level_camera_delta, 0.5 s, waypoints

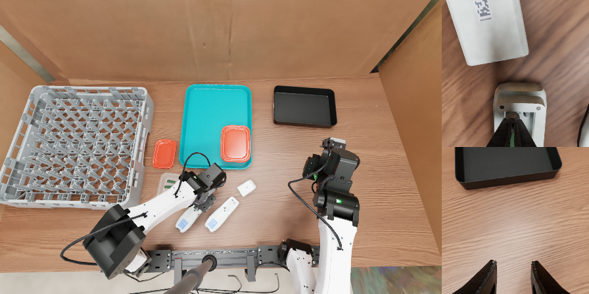R 300 711 243, 20 70 69, 97 -2 -26, 21. L -82 902 148, -2 100 2, 76 3 -65, 5. Camera 945, -1 93 37, 100 1 0

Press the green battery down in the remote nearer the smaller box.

R499500500500500500501 L490504486501500499495
